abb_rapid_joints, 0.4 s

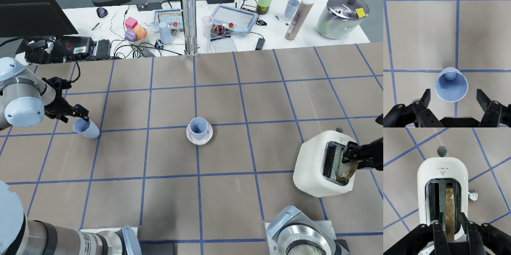R joints 43 -117 130 -105 -90 -17, 297 -494 209, 0 -2 -100, -48 -87 2, 37. L joints -63 -104 -106 -60 89 28, 542 502 140, 0 0 -100, 1 -100 0, 88. Camera 180 -6 799, 42 3 -91, -4 -100 -5
T_ROB_R: MoveAbsJ [43.2,-117.1,130.4,-105.4,-90.4,-17.3], vmax, fine, tool0;
T_ROB_R: g_MoveTo 37.5;
T_ROB_L: MoveAbsJ [-62.6,-103.7,-105.6,-60.1,89.1,27.9], vmax, fine, tool0;
T_ROB_L: g_MoveTo 87.6;

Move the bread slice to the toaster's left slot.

T_ROB_R: MoveAbsJ [43.3,-116.9,131.1,-106.3,-90.4,-17.2], vmax, fine, tool0;
T_ROB_R: g_MoveTo 37.7;
T_ROB_L: g_MoveTo 87.5;
